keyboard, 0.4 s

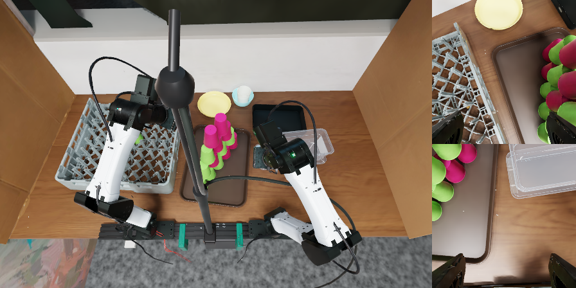R 162 711 362, 2 90 44, 100 1 -6, 60. L -161 643 498, 27 79 56, 89 2 -45, 61. Camera 1010, -1 86 51, 100 2 0

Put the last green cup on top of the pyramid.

L> a96 f79 w51 i3 q12 l2 x1
